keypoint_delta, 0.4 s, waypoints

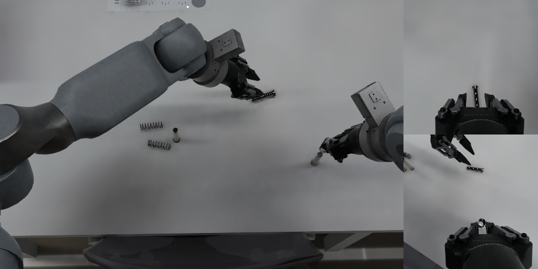R 252 887 338, -19 93 31, 85 0 52, 16. L 130 947 499, 59 79 18, 23 5 -97, 37. Camera 1011, 0 93 37, 100 0 0

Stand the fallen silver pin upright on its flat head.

R500500500506500503494501496 L505536497504497502492502508
